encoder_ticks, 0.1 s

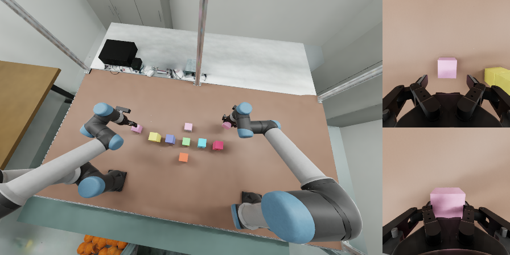R joints -170 -66 101 -125 -90 36, 562 -287 115, 1 1 -100, -43 -90 -1, 51. L joints -206 -90 127 -127 -90 -20, 431 473 137, 0 0 -100, -9 -100 0, 85. Camera 250 -34 959, 27 4 -96, 15 -99 0
119,1294,3192,629,1025,2458,51,-292,1020,3491,607,1027,1816,85

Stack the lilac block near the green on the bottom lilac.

263,1380,3021,722,1023,2459,11,-292,1020,3491,607,1027,1816,85
